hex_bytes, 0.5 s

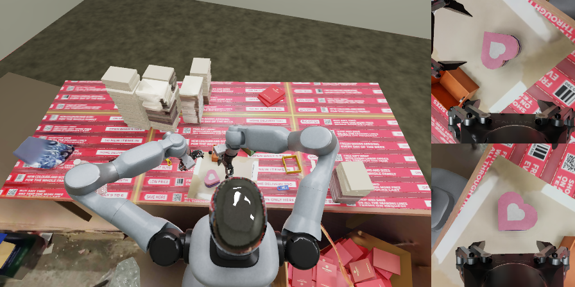R 15 1123 580, -21 97 -9, -39 0 92, 91. L -125 1087 613, 19 95 24, -79 29 -53, 98. Camera 1192, -1 83 56, 100 2 0

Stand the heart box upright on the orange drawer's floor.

4846DC7557F26C48C917EB4873D97D5B27E69A007E
